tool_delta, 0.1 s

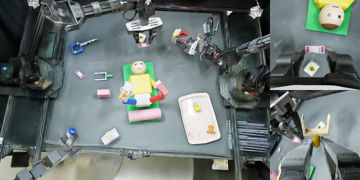R 189 794 466, -80 23 56, 54 68 49, 11. L 52 819 460, 2 97 -24, -97 -4 -25, 46. Camera 909, 1 96 28, 100 -1 0

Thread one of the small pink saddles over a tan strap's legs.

R485503517496495481489 L501496451509499479454
